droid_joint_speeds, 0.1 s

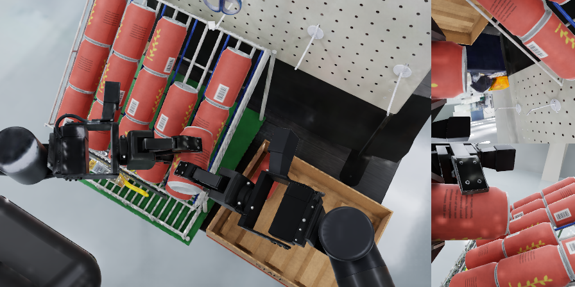R joints -42 -48 58 -103 -132 48 -13, 364 8 324, 0 90 -44, 21 -43 -88, 64. L joints -24 59 -64 -126 127 -9 8, 409 30 325, 59 -77 -24, 3 -28 96, 64. Camera 140 -177 1111, 35 21 -91, 51 -86 0

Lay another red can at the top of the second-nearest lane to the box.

[0.00, -0.01, -0.01, 0.00, 0.00, 0.01, -0.01, 0.27, 0.00, 0.00, 0.01, -0.01, 0.01, 0.00, 0.01, 0.78]
